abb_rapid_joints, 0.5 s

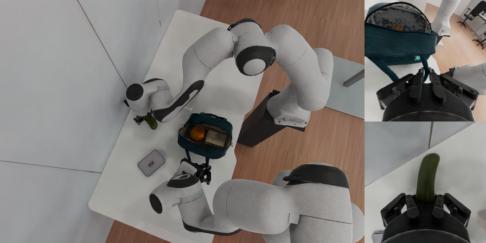R joints 3 50 25 -90 -27 134 23, 633 38 11, 0 0 -100, -47 -88 0, 0. L joints 0 -4 11 -154 -32 112 86, 275 189 125, -40 -59 -70, -92 24 32, 14. Camera 339 310 1171, 10 -26 -96, -94 -34 0
T_ROB_R: MoveAbsJ [3.4,50.4,25.1,-90.0,-27.3,134.3,22.9], vmax, fine, tool0;
T_ROB_R: g_MoveTo 0.1;
T_ROB_L: MoveAbsJ [0.1,-3.8,10.7,-154.2,-32.1,111.6,85.6], vmax, fine, tool0;
T_ROB_L: g_MoveTo 14.5;

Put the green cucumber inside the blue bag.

T_ROB_R: MoveAbsJ [3.0,49.2,25.6,-91.1,-27.1,134.0,23.0], vmax, fine, tool0;
T_ROB_R: g_MoveTo 0.2;
T_ROB_L: g_MoveTo 0.0;
